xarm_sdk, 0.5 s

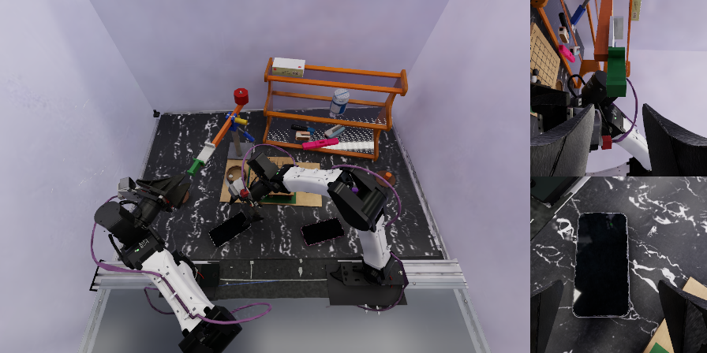R 191 140 76, -49 79 -37, 84 55 5, 91. L 214 276 267, 93 -38 -5, 5 -1 100, 44. Camera -117 18 845, 51 3 -86, 0 -100 -4
right.set_servo_cartesian([191.3, 140.4, 75.7, 173.1, -67.8, 129.5])
right.set_gripper_position(845)
left.set_servo_cartesian([214.2, 275.8, 267.4, 92.9, 0.3, 67.9])
left.set_gripper_position(409)

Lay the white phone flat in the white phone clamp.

right.set_servo_cartesian([178.7, 139.7, 80.1, 179.9, -69.1, 125.3])
right.set_gripper_position(850)
left.set_servo_cartesian([215.3, 276.9, 265.2, 93.0, -0.6, 68.1])
left.set_gripper_position(410)
